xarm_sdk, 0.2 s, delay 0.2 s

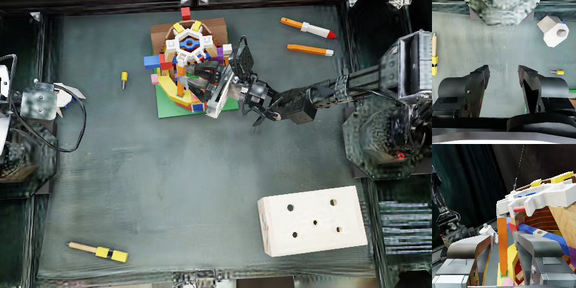R 138 23 182, 42 91 -2, 85 -40 -34, 24. L 4 326 273, 1 0 -100, 100 1 1, 37. Camera -191 -26 901, 23 -2 -97, -5 -100 0
right.set_servo_cartesian([138.4, 22.6, 182.1, -93.1, -70.0, -22.2])
right.set_gripper_position(320)
left.set_servo_cartesian([4.3, 326.5, 273.2, 179.6, -0.1, 90.7])
left.set_gripper_position(488)

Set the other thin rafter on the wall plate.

right.set_servo_cartesian([119.5, -20.0, 186.9, -101.1, -70.3, -13.5])
right.set_gripper_position(318)
left.set_servo_cartesian([4.2, 326.4, 273.3, 179.7, 0.0, 90.7])
left.set_gripper_position(505)
